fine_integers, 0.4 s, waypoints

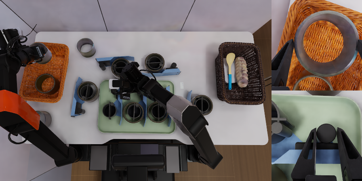R 305 114 59, -2 75 -66, 100 3 1, 26. L 462 455 150, 53 14 -83, 25 -97 0, 84. Camera 145 4 847, 20 1 -98, 1 -100 -1
30478,11397,5890,-16889,-17483,-7647,2564,46186,45546,15009,-29103,-3751,-8780,8447

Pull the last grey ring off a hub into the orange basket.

30478,11399,5892,-16888,-17483,-7640,0,46166,45613,13669,-29083,-3704,-8840,4365
